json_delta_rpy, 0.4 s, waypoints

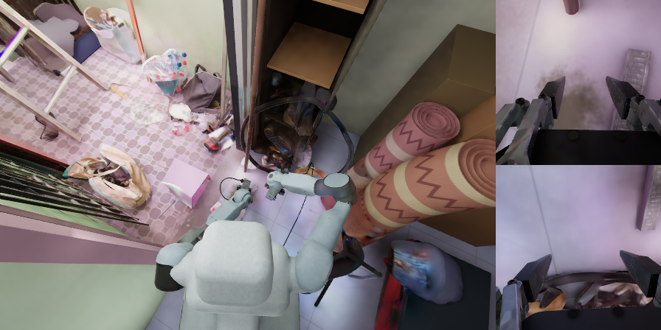R 460 -171 129, 14 -6 -99, 43 90 0, 84. L 506 25 49, 50 2 -86, -20 -97 -14, 50. Camera 16 -29 1499, 41 2 -91, 4 -100 -1

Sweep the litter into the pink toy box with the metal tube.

{"right": {"position": {"x": -12.1, "y": -51.1, "z": 27.6}, "rotation": {"roll": 0.0, "pitch": 0.0, "yaw": 0.3}, "grip": 0.92}, "left": {"position": {"x": 4.6, "y": -43.2, "z": 9.3}, "rotation": {"roll": -3.6, "pitch": 4.6, "yaw": -7.5}}}
